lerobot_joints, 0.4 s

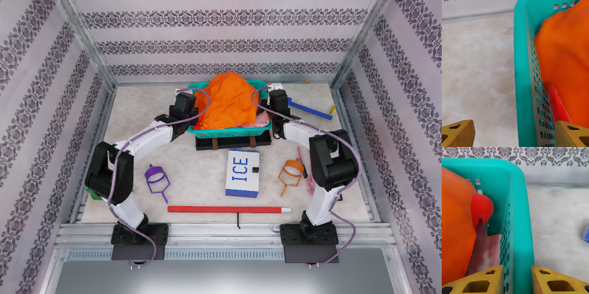R joints 16 106 64 11 10 8, 508 -187 146, 87 6 -50, 6 -100 -3, 16. L joints -28 98 69 -14 -24 -13, 446 154 169, 78 7 -62, 0 -99 -12, 53. Camera -164 -4 945, 50 2 -87, 0 -100 -2
{"right_j1.pos": 16.3, "right_j2.pos": 105.6, "right_j3.pos": 64.0, "right_j4.pos": 11.4, "right_j5.pos": 10.2, "right_j6.pos": 8.0, "right_grip.pos": 17, "left_j1.pos": -27.7, "left_j2.pos": 97.9, "left_j3.pos": 68.9, "left_j4.pos": -13.7, "left_j5.pos": -24.1, "left_j6.pos": -12.8, "left_grip.pos": 57}

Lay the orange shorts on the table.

{"right_j1.pos": 16.3, "right_j2.pos": 105.6, "right_j3.pos": 64.0, "right_j4.pos": 11.4, "right_j5.pos": 10.2, "right_j6.pos": 8.0, "right_grip.pos": 1, "left_j1.pos": -28.0, "left_j2.pos": 94.2, "left_j3.pos": 76.8, "left_j4.pos": -19.7, "left_j5.pos": -25.9, "left_j6.pos": -16.6, "left_grip.pos": 65}
